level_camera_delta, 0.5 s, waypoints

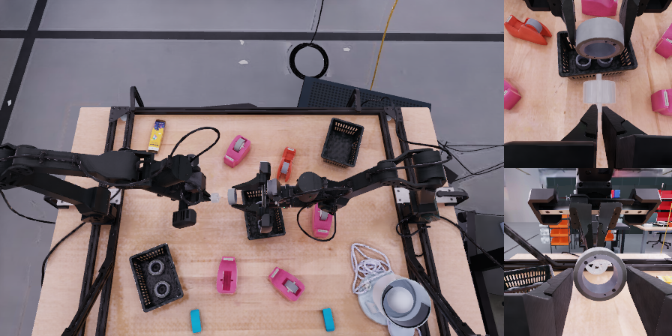R -17 880 301, -100 0 -1, -1 -1 100, 42. L -95 886 300, 64 77 1, 2 0 -100, 3. Camera 1060, 2 92 40, 100 -3 0

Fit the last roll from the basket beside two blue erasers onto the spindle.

R500501500500500500458 L510496500500501500497
